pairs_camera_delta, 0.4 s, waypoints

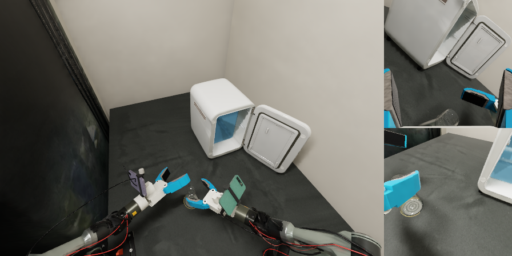R 20 292 794, -72 -11 69, 62 -57 55, 102. L -64 208 789, 70 -46 55, 62 -2 -79, 148. Camera 934, -1 -71 -71

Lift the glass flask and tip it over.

R: position x=-21 y=+24 z=+46 rotation rx=-0.5 ry=+0.2 rz=-1.0 grip=-5 | L: position x=+0 y=+0 z=+0 rotation rx=+0.0 ry=+0.0 rz=+0.0 grip=-1
